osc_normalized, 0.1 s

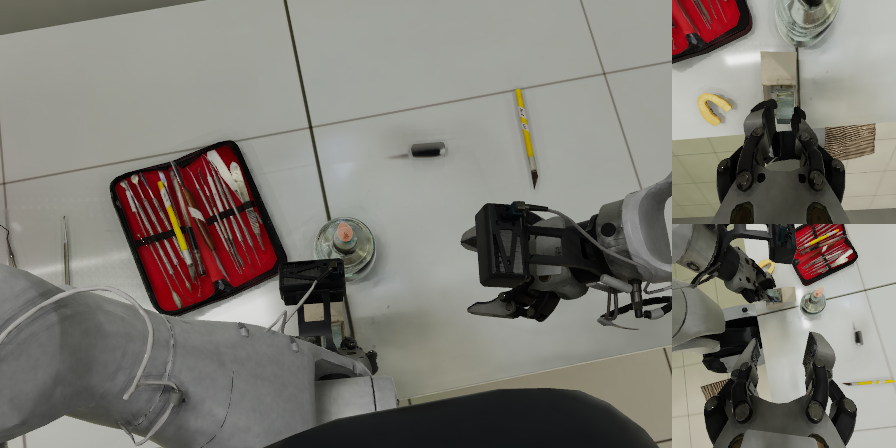R 314 -160 201, 8 74 -67, 98 -20 -9, 62. L 286 -6 70, 37 -5 -93, -10 -99 1, 18. Camera 184 10 967, 27 -5 -96, -20 -98 0

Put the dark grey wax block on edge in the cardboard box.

[0.000, 0.000, 0.000, 0.000, 0.000, 0.000, -0.04, 0.004, -0.001, -0.023, 0.000, 0.000, 0.000, 0.94]
